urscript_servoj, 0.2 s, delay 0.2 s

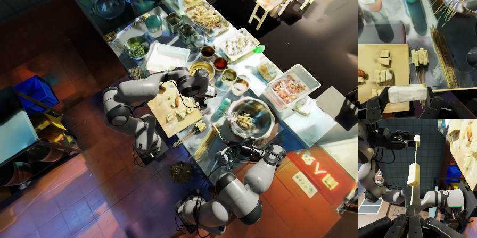R joints 28 21 -31 -121 71 62 -57, 392 -47 344, -50 86 0, -1 0 -100, 2. L joints -46 -30 39 -136 11 111 -12, 416 256 345, -3 -14 -99, -8 -99 14, 65. Camera 35 -19 1440, 18 24 -95, 80 -59 0
servoj([0.4841, 0.3608, -0.5369, -2.1095, 1.2311, 1.0855, -0.9925]) # right
rq_move(249) # right
servoj([-0.8056, -0.5305, 0.6725, -2.3812, 0.1956, 1.9424, -0.2032]) # left
rq_move(69) # left

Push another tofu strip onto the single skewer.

rq_move(255) # right
servoj([-0.8121, -0.5345, 0.6756, -2.3986, 0.1892, 1.9730, -0.2062]) # left
